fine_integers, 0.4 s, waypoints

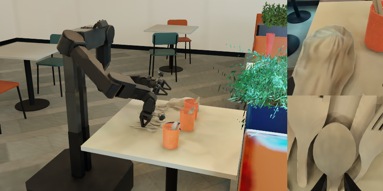R 400 -108 18, -26 -4 -96, 12 -99 1, 19. L 440 251 117, 92 5 -38, 4 -100 -2, 99. Camera 1003 -1722 833, -33 88 -34, 94 35 0
40047,-10829,1811,30830,1801,-4157,1907,43963,25059,11682,-25726,-348,-17237,9887

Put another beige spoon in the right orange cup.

39949,-10724,1557,30914,1710,-4268,1285,43963,25059,11682,-25726,-348,-17237,9887
